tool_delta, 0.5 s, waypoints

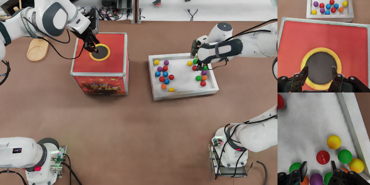R 412 942 587, -2 100 0, 25 1 97, 51. L -203 698 543, 34 94 4, 11 0 -99, 52. Camera 1027, 2 92 38, 100 -2 0

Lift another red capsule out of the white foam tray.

R502507535499499500499 L500500500500500500501
